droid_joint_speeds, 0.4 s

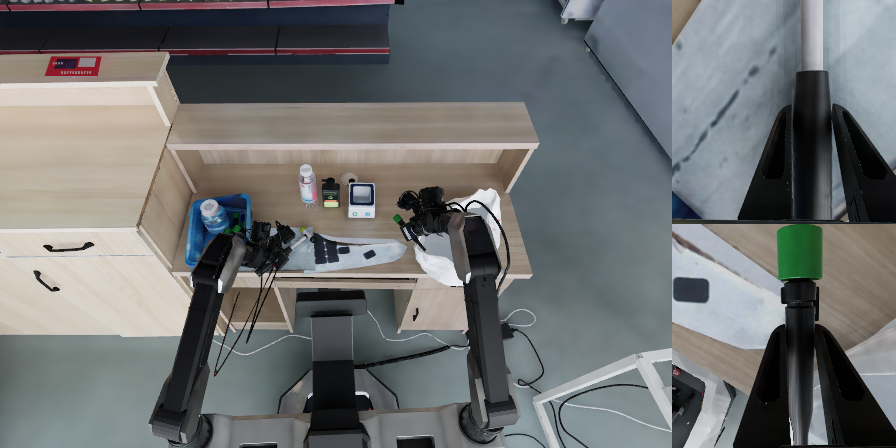R joints 6 141 -100 11 12 -23, 541 -243 121, 46 28 -84, 52 -85 0, 15. L joints -15 153 -91 -13 -12 35, 524 161 24, 47 -36 -81, -75 -64 -15, 22. Camera -114 -12 1153, 55 0 -83, -3 -100 -2

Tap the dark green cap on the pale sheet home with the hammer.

[0.23, 0.45, -0.50, 0.20, 0.27, -0.58, 1.00, -0.18, -0.09, -0.08, 0.19, 0.24, -0.27, 1.00]
